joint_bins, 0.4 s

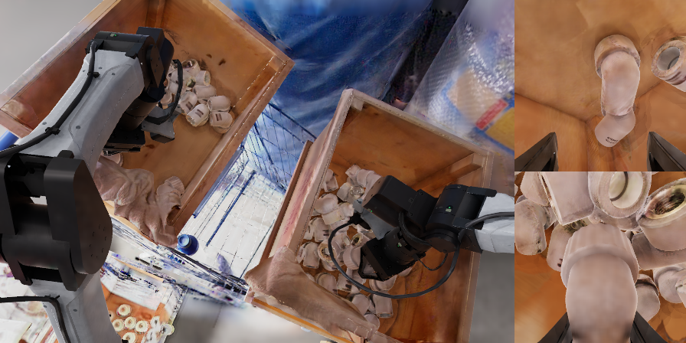R joints 55 117 77 -43 -19 30, 177 -43 6, -21 28 -94, 41 -85 -34, 32. L joints -8 122 105 -77 -36 67, 406 446 117, 2 59 -80, -97 -18 -16, 58. Camera 62 178 704, 42 -1 -91, -1 -100 1

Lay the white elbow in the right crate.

128 128 129 127 129 129 55 128 127 128 129 129 129 152
